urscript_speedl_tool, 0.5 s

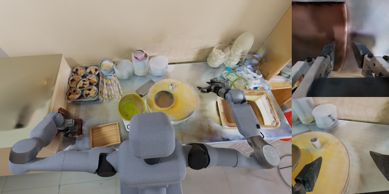R 409 1043 732, -39 58 71, 88 1 47, 88. L -580 1252 412, 0 100 0, 19 0 -98, 32. Camera 1273, -1 86 51, 100 1 0

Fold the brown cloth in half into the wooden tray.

speedl(in_tool([0.000, 0.000, 0.000, 0.00, 0.00, 0.00]), a=5) # right
rq_move(0) # right
speedl(in_tool([0.001, -0.001, 0.014, 0.00, 0.00, 0.00]), a=5) # left
rq_move(164) # left
